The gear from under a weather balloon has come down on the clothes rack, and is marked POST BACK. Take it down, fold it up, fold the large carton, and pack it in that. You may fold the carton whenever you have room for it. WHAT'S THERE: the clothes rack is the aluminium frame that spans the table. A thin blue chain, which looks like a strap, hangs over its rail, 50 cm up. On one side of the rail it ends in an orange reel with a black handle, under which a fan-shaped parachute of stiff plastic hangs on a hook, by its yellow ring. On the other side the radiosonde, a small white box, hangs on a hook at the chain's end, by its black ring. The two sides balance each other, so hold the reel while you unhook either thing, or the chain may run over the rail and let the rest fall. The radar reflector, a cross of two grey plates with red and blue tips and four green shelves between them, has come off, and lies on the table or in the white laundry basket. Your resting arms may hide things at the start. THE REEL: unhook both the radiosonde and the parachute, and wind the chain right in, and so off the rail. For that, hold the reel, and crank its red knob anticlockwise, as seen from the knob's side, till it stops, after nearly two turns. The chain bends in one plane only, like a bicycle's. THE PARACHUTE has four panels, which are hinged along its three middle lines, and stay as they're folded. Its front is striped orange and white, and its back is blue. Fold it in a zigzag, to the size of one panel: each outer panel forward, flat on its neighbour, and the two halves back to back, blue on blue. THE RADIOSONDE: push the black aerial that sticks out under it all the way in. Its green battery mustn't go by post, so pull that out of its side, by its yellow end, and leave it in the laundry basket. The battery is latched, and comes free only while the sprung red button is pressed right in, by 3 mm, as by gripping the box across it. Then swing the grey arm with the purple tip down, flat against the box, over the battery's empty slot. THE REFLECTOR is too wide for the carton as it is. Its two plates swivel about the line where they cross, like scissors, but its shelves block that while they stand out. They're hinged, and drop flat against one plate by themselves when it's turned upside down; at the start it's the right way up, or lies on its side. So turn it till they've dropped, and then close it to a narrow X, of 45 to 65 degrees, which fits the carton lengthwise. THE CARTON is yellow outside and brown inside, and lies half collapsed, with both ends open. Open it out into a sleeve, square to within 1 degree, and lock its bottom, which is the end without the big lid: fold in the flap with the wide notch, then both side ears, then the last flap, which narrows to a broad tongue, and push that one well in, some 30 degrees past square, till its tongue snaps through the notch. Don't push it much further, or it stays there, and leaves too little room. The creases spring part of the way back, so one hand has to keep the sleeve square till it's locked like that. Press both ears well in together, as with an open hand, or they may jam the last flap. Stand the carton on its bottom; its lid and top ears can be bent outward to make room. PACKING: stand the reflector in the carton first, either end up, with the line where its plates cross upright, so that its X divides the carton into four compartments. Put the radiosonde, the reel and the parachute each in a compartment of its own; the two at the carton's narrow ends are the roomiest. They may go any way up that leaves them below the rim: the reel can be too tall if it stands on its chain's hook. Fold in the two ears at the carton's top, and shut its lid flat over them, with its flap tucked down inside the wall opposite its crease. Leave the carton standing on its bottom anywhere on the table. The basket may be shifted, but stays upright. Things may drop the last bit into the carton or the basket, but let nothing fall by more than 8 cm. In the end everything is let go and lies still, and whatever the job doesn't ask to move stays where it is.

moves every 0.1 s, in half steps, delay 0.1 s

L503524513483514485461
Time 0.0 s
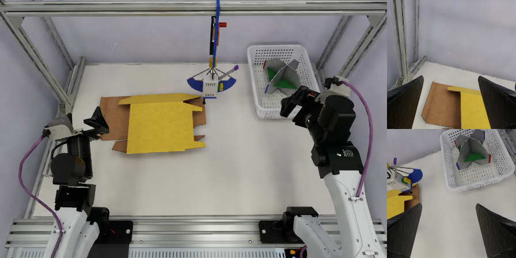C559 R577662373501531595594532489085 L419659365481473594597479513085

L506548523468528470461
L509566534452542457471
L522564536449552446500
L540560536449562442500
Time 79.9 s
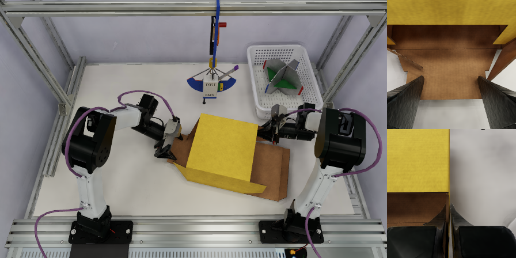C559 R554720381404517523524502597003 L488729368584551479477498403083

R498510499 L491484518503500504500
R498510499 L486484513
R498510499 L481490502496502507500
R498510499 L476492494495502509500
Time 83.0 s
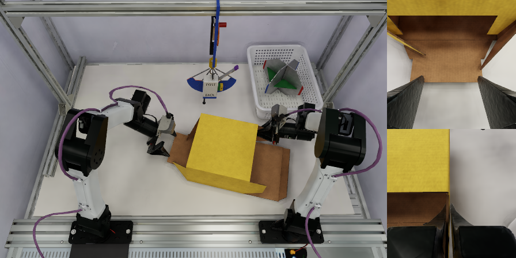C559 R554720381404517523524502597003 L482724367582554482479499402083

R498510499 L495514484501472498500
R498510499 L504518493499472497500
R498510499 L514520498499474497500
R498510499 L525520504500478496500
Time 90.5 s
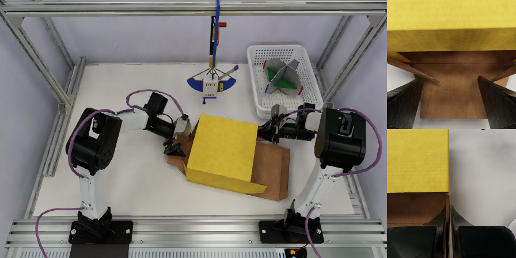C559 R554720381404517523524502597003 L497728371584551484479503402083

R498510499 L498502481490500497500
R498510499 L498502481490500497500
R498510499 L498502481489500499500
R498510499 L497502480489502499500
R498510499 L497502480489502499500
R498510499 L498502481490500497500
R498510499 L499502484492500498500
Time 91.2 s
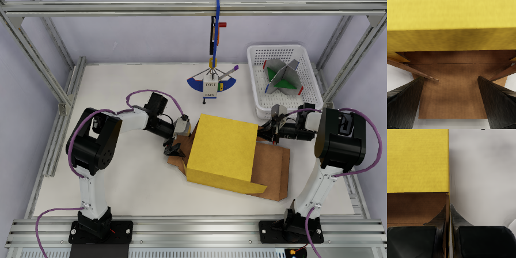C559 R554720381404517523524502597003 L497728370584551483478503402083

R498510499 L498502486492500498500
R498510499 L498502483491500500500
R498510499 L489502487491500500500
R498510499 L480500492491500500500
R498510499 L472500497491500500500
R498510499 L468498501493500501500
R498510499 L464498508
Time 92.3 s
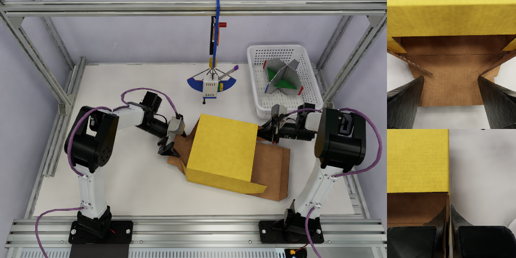C559 R554720381404517523524502597003 L491728370584550480477499403083

R498508499 L461496505501482503500
R498508499 L464496499501478503500
R498508499 L466492496503476504500
R498508499 L472480506505476503500
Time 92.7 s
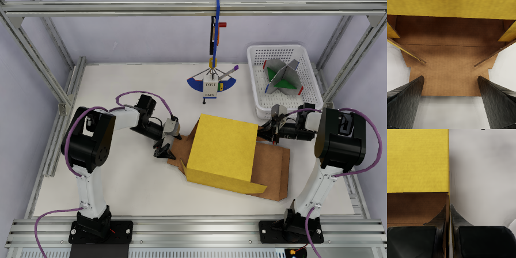C559 R554720381404517523524502597003 L487730368585550482482496402083

R498508499 L473480513508474502500
R498508499 L472484515507474504500
R498508499 L469488511506472505500
R498508499 L476490517506478505500
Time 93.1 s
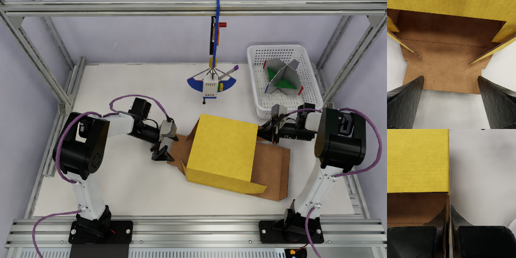C559 R554720381404517523524502597003 L485728366587548489489496401083

R498508499 L478490520508482506500
R498508499 L481494524508484506500
R498508499 L481496519507486508500
R498508499 L480498517505488507500
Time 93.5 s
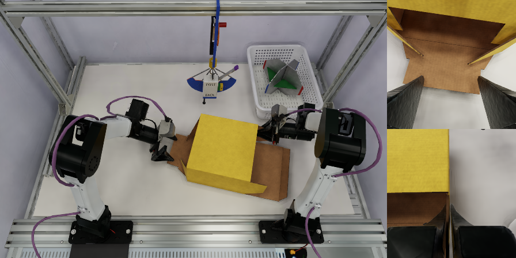C559 R554720381404517523524502597003 L485727366588548492493496400083

R498508499 L480496517507488508500
R498508499 L480496517507488508500
R498508499 L482496518507488508500
R498508499 L480496517507488508500
R498508499 L481496515506488510500
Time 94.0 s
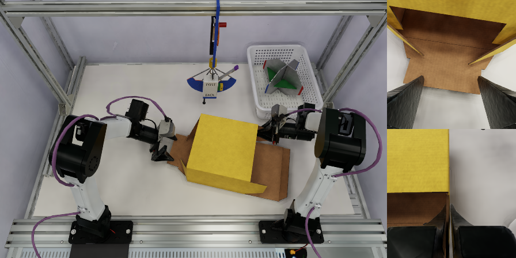C559 R554720381404517523524502597003 L485727367588547493494496400083

R498508499 L481496515506488510500
R498508499 L481496515504488509500
R498508499 L481496515505490507500
R498508499 L481498515507490508500
R498508499 L481496515507490508500
R498508499 L481496515507490508500
R498508499 L481498515507490508500
R498508499 L481496515507490508500
R498508499 L481496515507490508500
R498508499 L481498515507490508500
R498508499 L481498515507490508500
R498508499 L481496515507490508500
R498508499 L481496515507490508500
R498508499 L481496515507490508500
R498508499 L481496515507490508500
R498508499 L481498515507490508500
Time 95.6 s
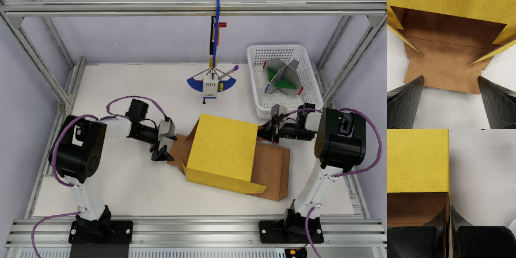C559 R554720381404517523524502597003 L484727367588548493494496400083

R498508499 L482498513505490507500
R498508499 L488500510503492506500
R498508499 L492502507502494505500
R498508499 L494502503500496504500
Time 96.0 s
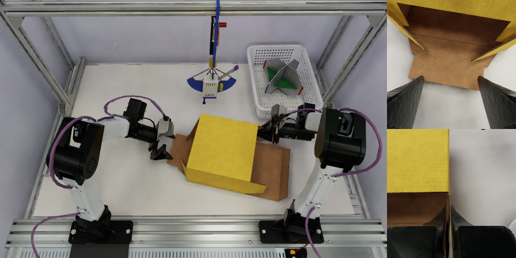C559 R554720381404517523524502597003 L483726368587549496497498400083

R498508499 L494502503
R498508499 L494502503
R498508499 L494502503
R498508499 L494502503
R498508499 L494502503
R498508499 L494502503
R498508499 L501504503
R498508499 L509504500
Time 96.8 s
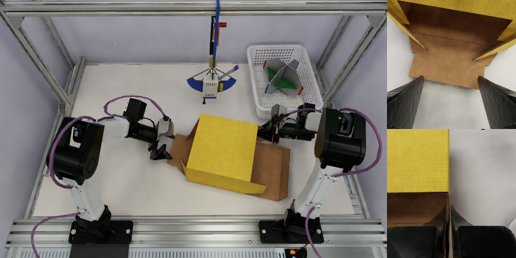C559 R554720381404517523524502597003 L482727368586550497497498400083

R498508499 L517506498
R498508499 L524508497
R498508499 L527508496
R498508499 L531508496
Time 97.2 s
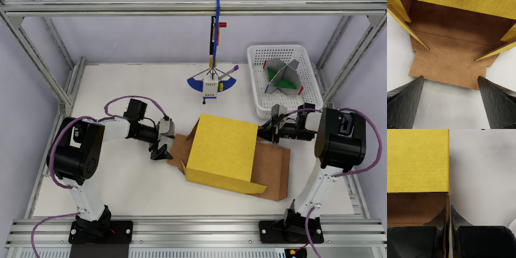C559 R554720381404517523524502597003 L483728369586551498499498400083

R498508499 L529508497
R498508499 L529508497
R498508499 L526508498
R498508499 L526510498
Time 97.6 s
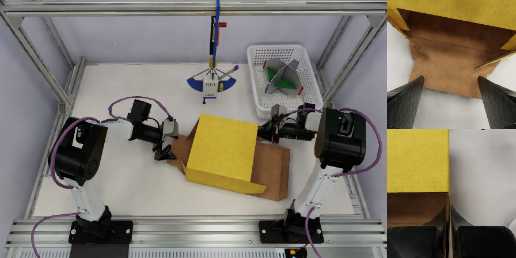C559 R554720381404517523524502597003 L487727369586551498499499400083

R498508499 L524510497
R498508499 L524512497
R498508499 L524512497
R498508499 L524512497
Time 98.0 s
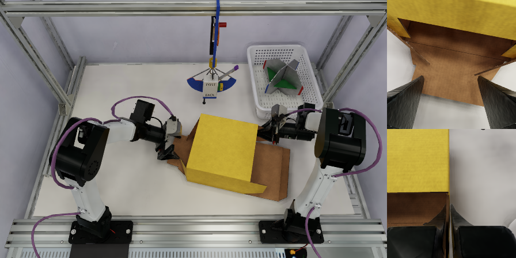C559 R554720381404517523524502597003 L489727369586551499499499400083

R498508499 L520514497
R498508499 L517514498
R498508499 L513514496
R498508499 L512514495
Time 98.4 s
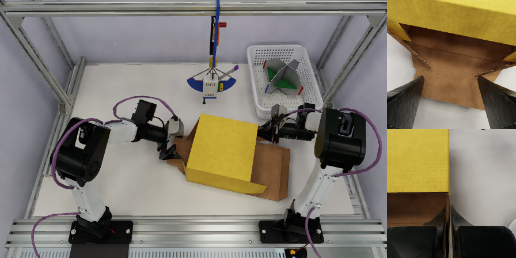C559 R554720381404517523524502597003 L490727369586551500500500400083

R498508499 L512514495
R498508499 L512514495
R498508499 L513514496
R498508499 L512514495
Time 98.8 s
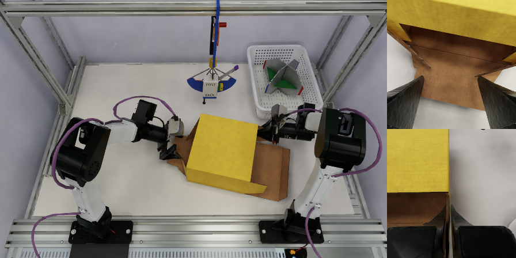C559 R554720381404517523524502597003 L491727369586551500500500400083

R498508499 L507514495
R498508499 L505512494
R498508499 L505512494
R498508499 L505512494
R498508499 L505512494
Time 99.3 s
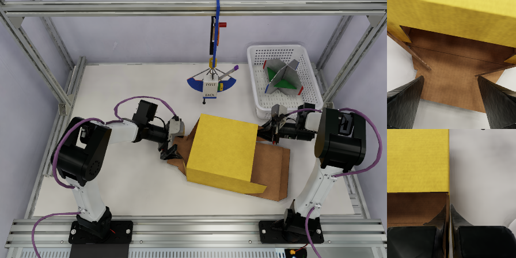C559 R554720381404517523524502597003 L491727369586551500500500400083

R498508499 L504510493
R498508499 L501508494
R498508499
R498508499 L497496501
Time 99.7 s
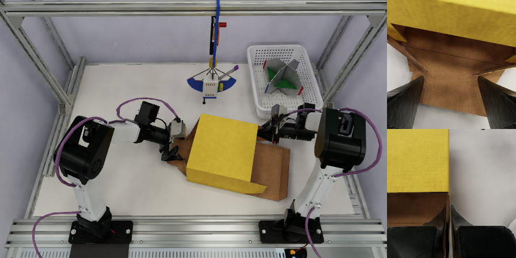C559 R554720381404517523524502597003 L492729368586551498499499400083

R498508499 L497496501
R498508499 L497496501
R498508499 L497496501
R498508499 L497496501
R498508499 L497496501
R498508499 L497496501
R498508499 L497496501
R498508499 L499496502
R498508499 L504496500
R498508499 L512496499
R498508499 L516496499502498496500
R498508499 L522494498
R498508499 L526494498
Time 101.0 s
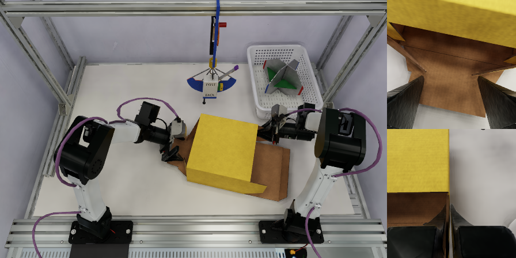C559 R554720381404517523524502597003 L493729368586552498500497400083

R498508499 L526494498505502496500
R498508499 L528492499505502496500
R498508499 L528492499504502493500
R498508499 L526492498504502493500
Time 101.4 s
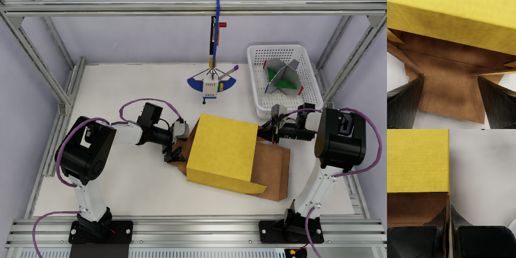C559 R554720381404517523524502597003 L495730367585552499500497400083

R498508499 L522494498504502493500
R498508499 L516494499503502495500
R498508499 L514494498503504495500
R498508499 L514494498505504496500
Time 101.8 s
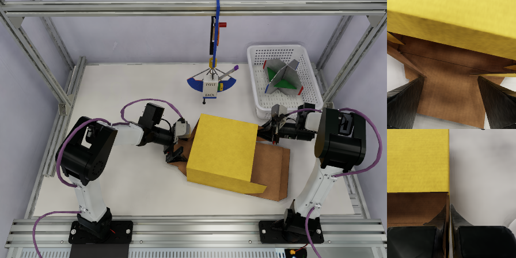C559 R554720381404517523524502597003 L496729367586552499501497400083

R498508499 L514494498505504496500
R498508499 L514494498505504496500
R498508499 L514494498505504496500
R498508499 L513494500505504496500
R498508499 L512494499503504495500
R498508499 L509494500503502495500
R498508499 L507496499
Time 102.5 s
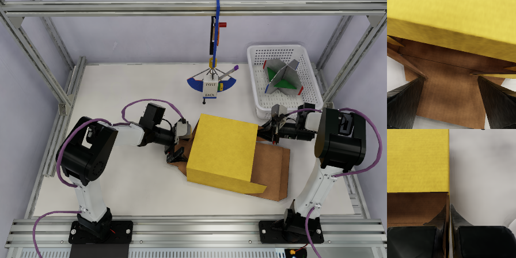C559 R554720381404517523524502597003 L497729367586551499500498400083

R498508499 L507496499
R498508499 L507496499
R498508499 L506496501
R498508499 L506496501
